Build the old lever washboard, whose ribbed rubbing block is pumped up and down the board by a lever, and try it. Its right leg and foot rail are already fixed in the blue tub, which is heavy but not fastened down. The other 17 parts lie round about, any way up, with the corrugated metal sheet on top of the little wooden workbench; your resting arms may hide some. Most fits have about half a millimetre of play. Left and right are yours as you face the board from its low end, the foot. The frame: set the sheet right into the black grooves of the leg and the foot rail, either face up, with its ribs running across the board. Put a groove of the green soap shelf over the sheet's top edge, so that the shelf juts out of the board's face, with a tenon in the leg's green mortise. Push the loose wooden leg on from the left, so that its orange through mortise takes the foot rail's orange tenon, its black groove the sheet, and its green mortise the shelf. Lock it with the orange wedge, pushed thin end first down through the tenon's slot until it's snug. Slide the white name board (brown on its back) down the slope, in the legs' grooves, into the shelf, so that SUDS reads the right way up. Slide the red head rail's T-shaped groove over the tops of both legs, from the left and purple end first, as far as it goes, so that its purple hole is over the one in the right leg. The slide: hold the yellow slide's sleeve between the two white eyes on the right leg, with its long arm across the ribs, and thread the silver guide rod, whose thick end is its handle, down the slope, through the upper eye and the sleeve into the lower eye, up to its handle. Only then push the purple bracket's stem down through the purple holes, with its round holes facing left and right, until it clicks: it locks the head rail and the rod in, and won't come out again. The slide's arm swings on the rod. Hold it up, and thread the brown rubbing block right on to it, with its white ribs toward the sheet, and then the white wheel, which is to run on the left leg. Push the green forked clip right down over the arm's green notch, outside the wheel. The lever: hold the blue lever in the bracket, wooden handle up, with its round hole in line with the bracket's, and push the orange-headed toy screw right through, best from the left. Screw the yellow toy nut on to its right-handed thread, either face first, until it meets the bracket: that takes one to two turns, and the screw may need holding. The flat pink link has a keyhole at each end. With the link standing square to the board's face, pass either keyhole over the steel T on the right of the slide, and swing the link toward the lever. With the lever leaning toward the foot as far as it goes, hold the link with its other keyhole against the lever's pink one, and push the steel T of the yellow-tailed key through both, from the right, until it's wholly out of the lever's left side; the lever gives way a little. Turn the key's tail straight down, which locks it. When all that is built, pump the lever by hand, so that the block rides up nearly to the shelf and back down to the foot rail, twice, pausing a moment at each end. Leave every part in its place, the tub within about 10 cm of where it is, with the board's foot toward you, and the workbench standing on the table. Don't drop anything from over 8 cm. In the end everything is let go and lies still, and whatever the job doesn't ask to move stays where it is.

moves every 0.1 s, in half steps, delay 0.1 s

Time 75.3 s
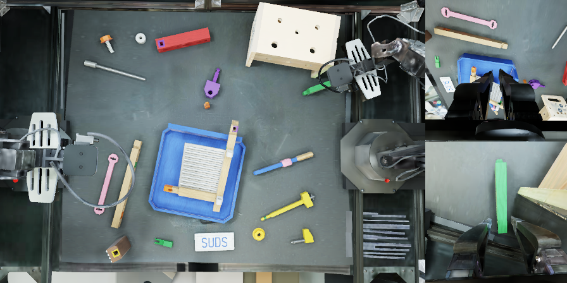C587 R589708303475596491467500594031 L436653250524597501501499600006

R500500500500498500469
R500500500500500500482
R500500500500502500488
R502500501500500500488
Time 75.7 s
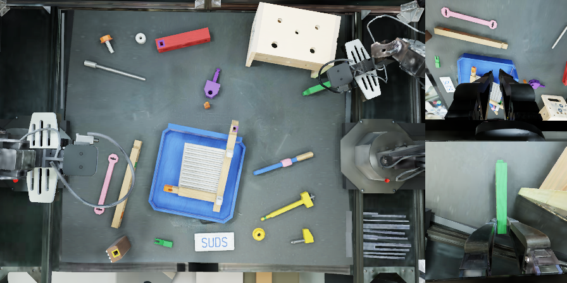C587 R589708303475596490465500594014 L436653250524597501501499600006

R500498503500500500488
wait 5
R501464498
R503430497
R505394491504504501490
R507378488507506501490
R506368479509508502490
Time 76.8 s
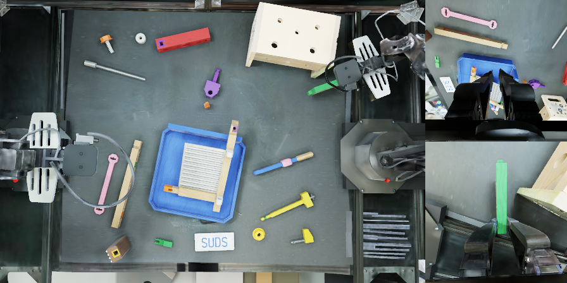C587 R590693301475596491467500594014 L436653250524597501501499600006

R502366473510510500490
R494366467510512500490
R485366462512512502490
R471368456513510503490
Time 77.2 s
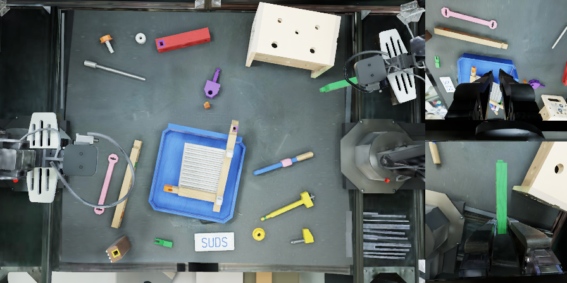C587 R590671295474597498476496597014 L436653250524597501501499600006

R464372452513510503490
R451380450514512501490
R441388446514512501490
R432414450514510501490
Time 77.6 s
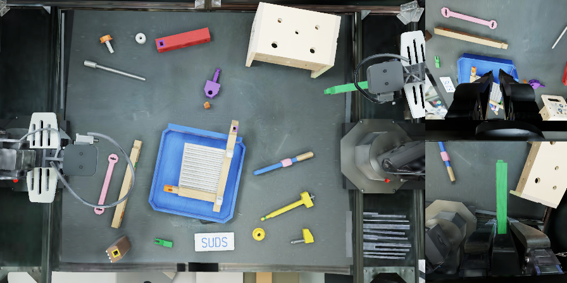C587 R582650286475596507486489598014 L436653250524597501501499600006

R433436456513508503490
R435450462513508503490
R431464464512508502490
R424476466512508502490
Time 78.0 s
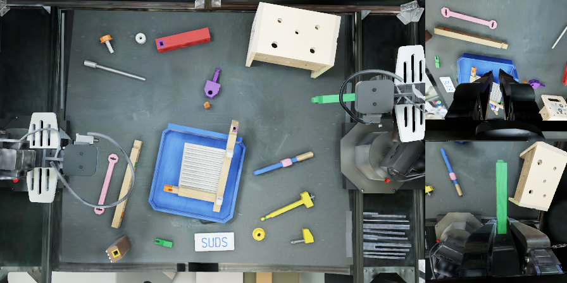C587 R572641278475596515493483598014 L436653250524597501501499600006

R420484465512508502490
R444488477509504502490
R442496479507504504490
R434504480509508505490
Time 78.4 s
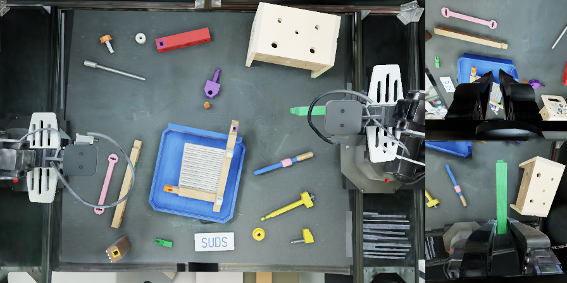C587 R561641273477595520498479598014 L436653250524597501501499600006

R418508471510508503490
R437504477507504504490
R438510481507504504490
R433516481508506506490
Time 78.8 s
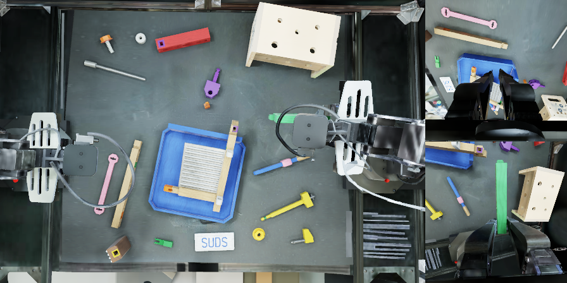C587 R551644269478595524503476597014 L436653250524597501501499600006

R421522474508506506490
R438514478506502505490
R440516482506504505490
R433522481506506505490
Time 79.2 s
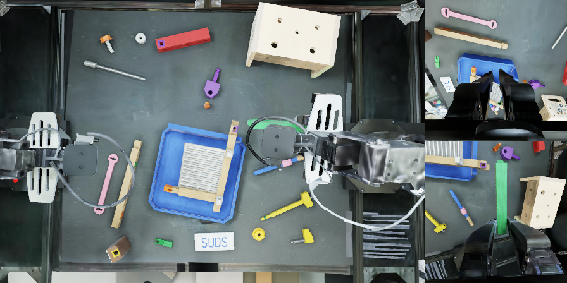C587 R541648265479594528507472596014 L436653250524597501501499600006

R422528478508506506490
R440518482506502505490
R440520482505502507490
R436526481505504507490
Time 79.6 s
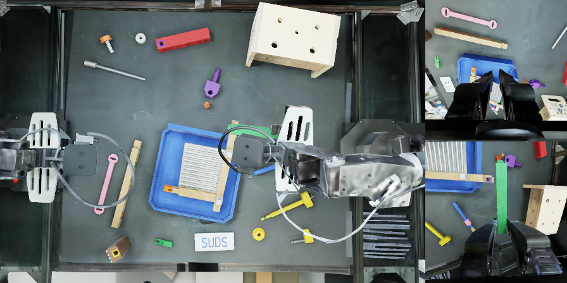C587 R531655262481593532510470595014 L436653250524597501501499600006

R425534478505504507490
R440520482505502507490
R441522483505502507490
R437526482505502507490
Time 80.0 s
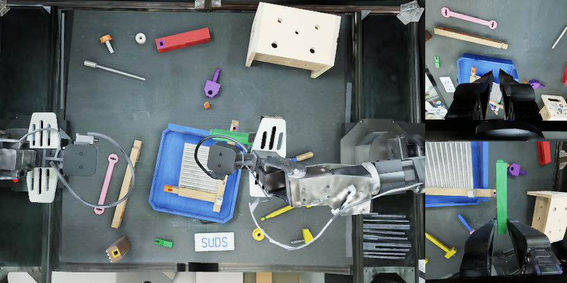C587 R521662259482592535513467594014 L436653250524597501501499600006

R431532480505504507490
R444522483505502507490
R452516486504500508490
R456512487504500508490
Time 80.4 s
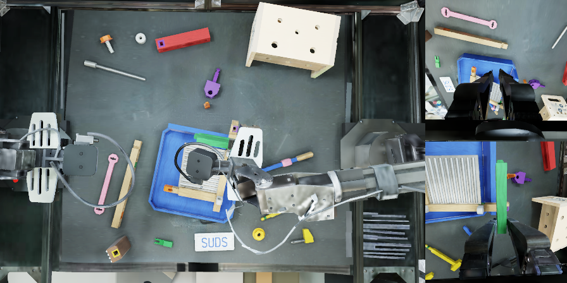C587 R513669257483591537515465593014 L436653250524597501501499600006

R458512489502500507490
R464506491502500507490
R468500492502500507490
R472498493501500508490
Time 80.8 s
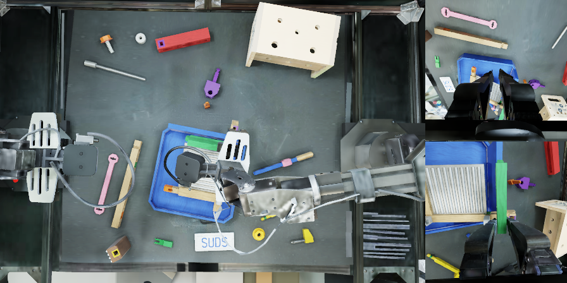C587 R508673256484591538516464592014 L436653250524597501501499600006

R474496491501500508490
R475494493501500508490
R478494492502500507490
R478492492502498507490
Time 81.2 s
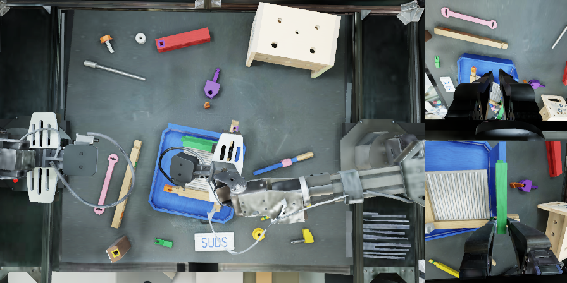C587 R506676255484591539517464592014 L436653250524597501501499600006

R481490492502498507490
R484484495501498508490
R485482496501498508490
R488482496501498508490
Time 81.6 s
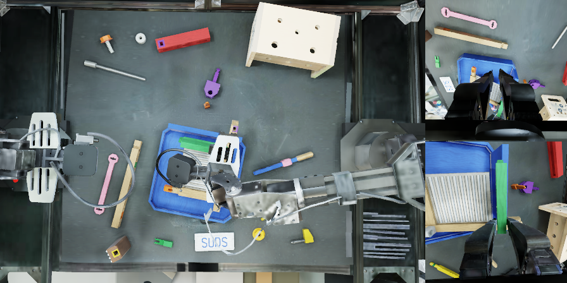C587 R505677255484591539517463592014 L436653250524597501501499600006

R488482496501498508490
R490482497499498507490
R491482495499498507490
R493482496501500506490
R494484498
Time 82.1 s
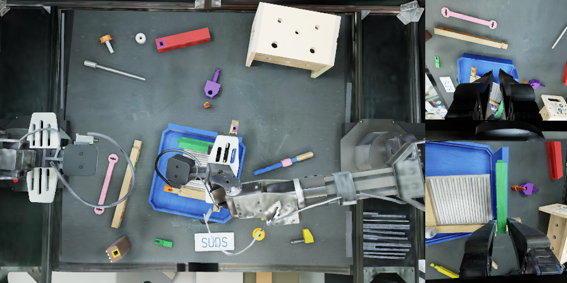C587 R503676254482590539517464592014 L436653250524597501501499600006

R497488497
R500492500
R502492501
R502494501
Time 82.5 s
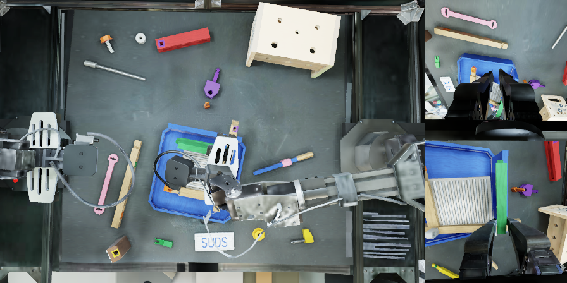C587 R503675254481590539518464591014 L436653250524597501501499600006

R502496501
hold
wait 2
R501512506499500502490
R501524508
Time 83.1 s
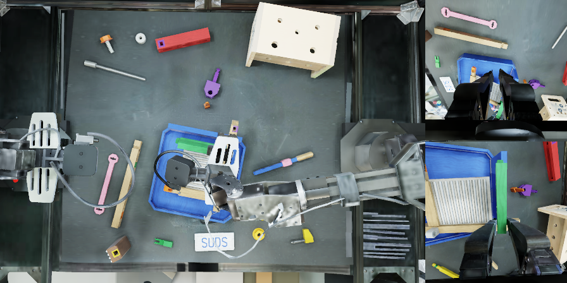C587 R503675254480590539518464592014 L436653250524597501501499600006

R504534511
R509542515
R509532515
R509530515
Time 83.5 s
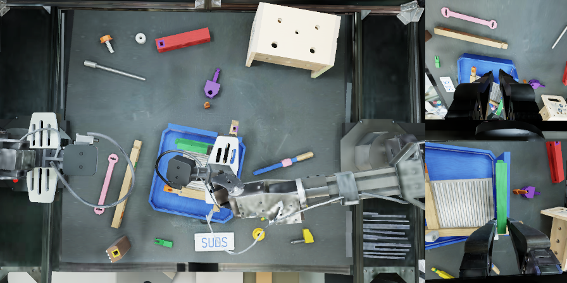C587 R503678255478590538518465592014 L436653250524597501501499600006

R509532515
R509534515
R508530512
R508530512
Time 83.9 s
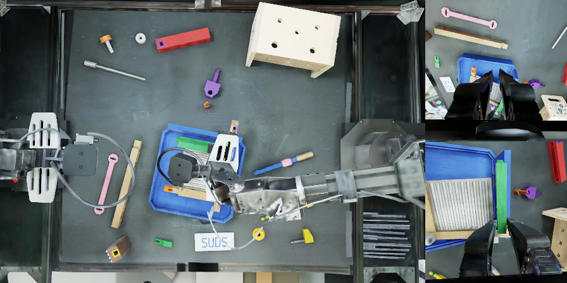C587 R503680255477590538518465592014 L436653250524597501501499600006

R510534513
R510538513
R510538513
R510532510
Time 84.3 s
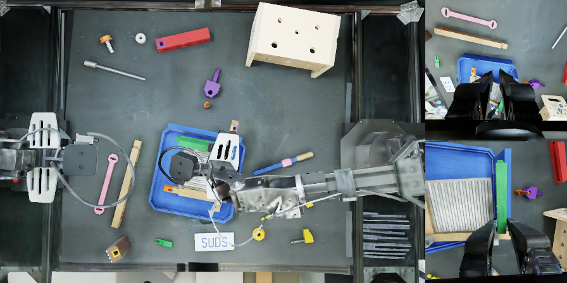C587 R503682256477589538519465592014 L436653250524597501501499600006

R509530508
R508528509
R509528508
R511526509
R509526508
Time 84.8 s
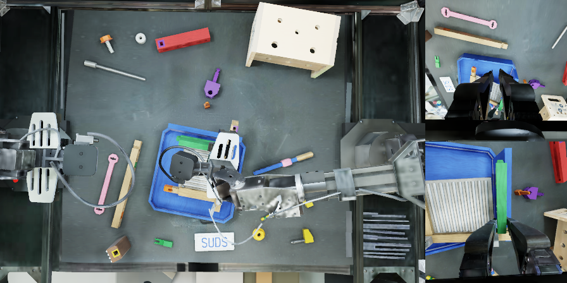C587 R503683256477590538518465592014 L436653250524597501501499600006

R508520506
R505512504
R503506503
hold
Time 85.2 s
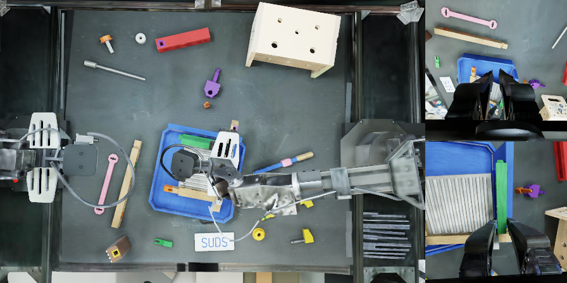C587 R504686257480590539518465592014 L436653250524597501501499600006

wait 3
R498502496
R498508493
R499506494
R499502494
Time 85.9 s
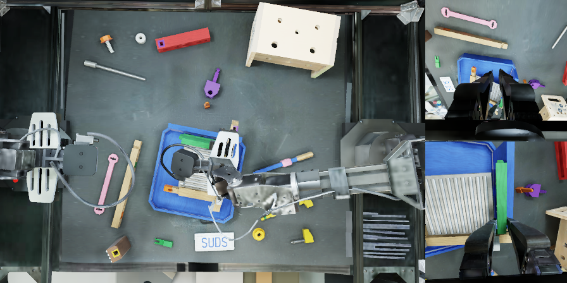C587 R504687257480590539519465592014 L436653250524597501501499600006

R499500494
R498498496
R498498496
R498498496
hold
R500500497
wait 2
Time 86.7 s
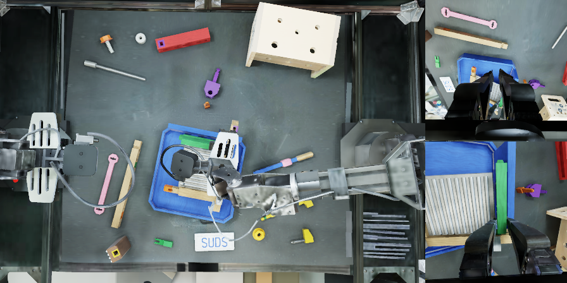C587 R504687257480590539518465592014 L436653250524597501501499600006

hold
R500500497497500500490
R499502494
R499502492
R498502490
R497504487
R496504486
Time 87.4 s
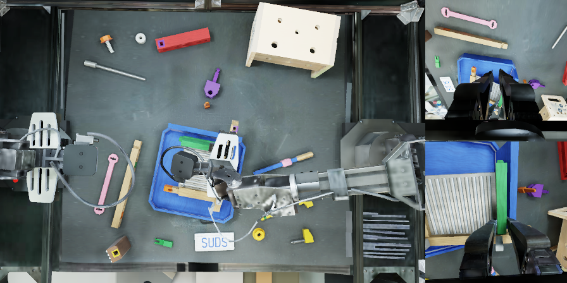C587 R504687256480590538518465592014 L436653250524597501501499600006

R496502489
R497500495
R495500493
R495500493
R498500493
R495500493
R497500495
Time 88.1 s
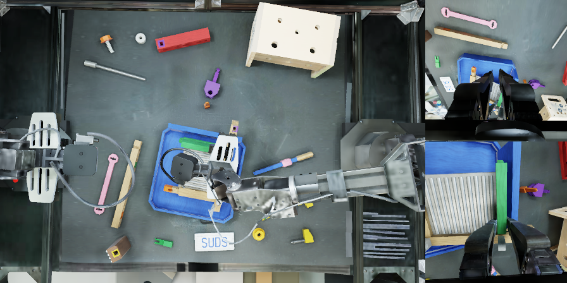C587 R504688255480590538518465592014 L436653250524597501501499600006

R497500495
R498500496
R498500496
R500498497
R503498497
R507498498
R508498499
R514498499
R517498498
R524498496
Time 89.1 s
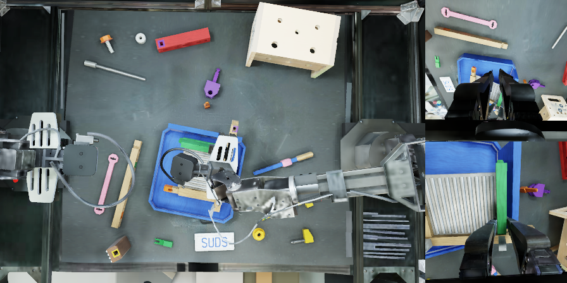C587 R504688255480590538519465592014 L436653250524597501501499600006

R527498496
R527498496
R521498496
R517498498
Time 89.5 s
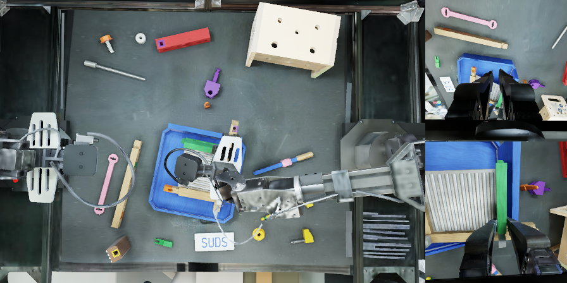C587 R506688255479590538519466592014 L436653250524597501501499600006

R515500497
R500500500500500500490
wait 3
R504500501
R509500502501498498490
R513500500
R520500498
R517500498
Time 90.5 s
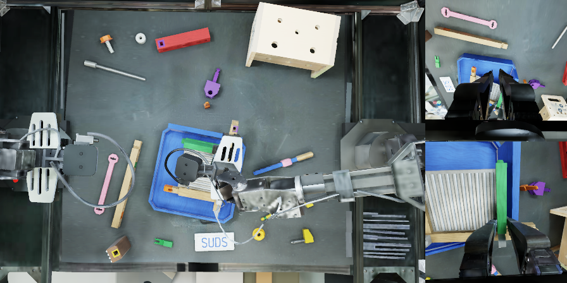C587 R506687255478590538519466592014 L436653250524597501501499600006

R514500499
R510502500
R508500499
R507500501
R508500499
R507502501
R507502501
R506500499
R506500499
R503500500
R500500503
R500502503500500500522
R500502503500500500522
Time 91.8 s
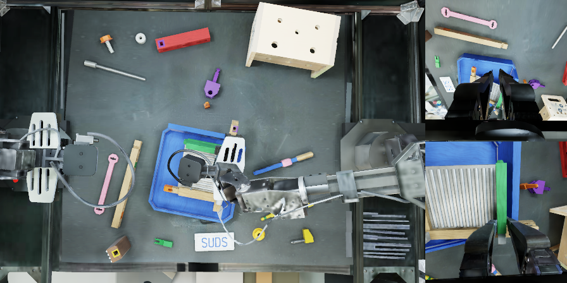C587 R507688254478590538518466592017 L436653250524597501501499600006

R500502503501500498517
R500500510
R500500513
R498498512
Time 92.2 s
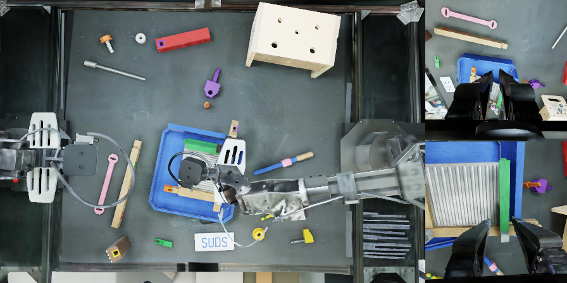C587 R507688253478590537518466592034 L436653250524597501501499600006

R498500509
R498498509
R499500507
R499500504
hold
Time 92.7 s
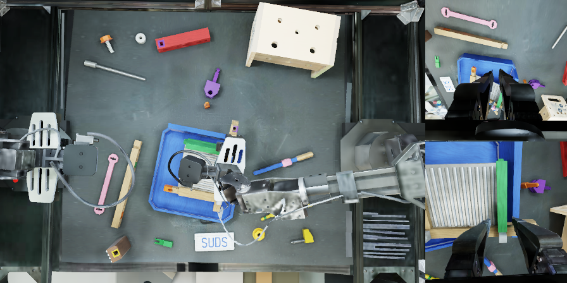C587 R507688254479590538518465592034 L436653250524597501501499600006

hold
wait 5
R502476491 L504516493495486506529
R510454482 L507534482491472511529
R517438473499492502500 L509546476489462514517
